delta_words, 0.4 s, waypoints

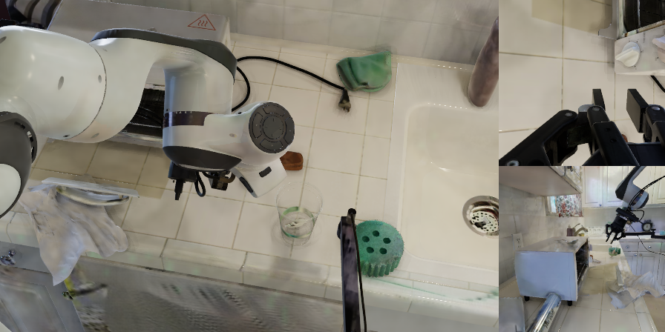R -61 986 789, -28 81 51, 16 -48 86, 27. Camera 1151, 0 79 61, 100 0 0

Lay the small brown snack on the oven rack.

R right 140 down 38 away 81 tipnear 23 cw 4 tipleft 3 open 24
